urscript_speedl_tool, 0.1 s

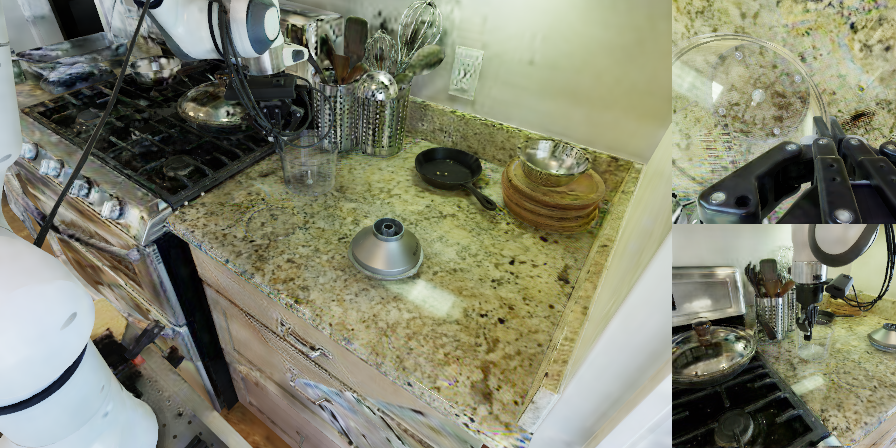R -126 462 804, 8 100 -3, -99 8 9, 5. Camera 560, 0 65 76, 100 0 0

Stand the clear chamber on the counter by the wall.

speedl(in_tool([0.003, 0.001, -0.003, 0.00, -0.02, 0.01]), a=5)
rq_move(255)
